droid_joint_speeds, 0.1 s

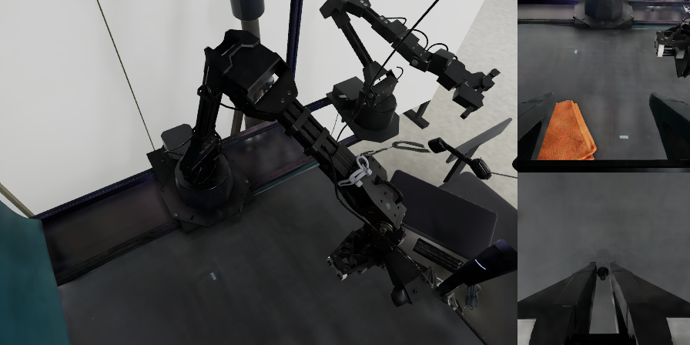R joints 28 17 16 1 57 28, -187 -130 46, 1 -2 -100, 100 0 1, 7. L joints 0 -55 68 -2 -15 1, 0 182 275, 0 -98 -20, -100 0 2, 66. Camera 122 -2 712, -30 -52 -80, -86 50 0

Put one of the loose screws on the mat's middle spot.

[-0.16, 0.10, -0.15, 0.00, 0.05, -0.09, 1.00, 0.00, 0.00, 0.00, 0.00, 0.00, 0.00, 0.00]
